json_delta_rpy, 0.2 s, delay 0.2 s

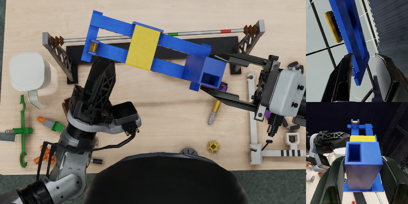R 233 -59 371, 29 95 -12, 93 -24 28, 37. L 263 93 311, 78 -37 50, 62 38 -69, 27. Camera 109 20 821, 18 0 -98, 2 -100 0

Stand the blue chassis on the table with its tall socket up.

{"right": {"position": {"x": -5.7, "y": -25.8, "z": -2.5}, "rotation": {"roll": -3.4, "pitch": 7.0, "yaw": 1.0}, "grip": 0.00}, "left": {"position": {"x": -0.1, "y": -0.5, "z": -0.1}}}
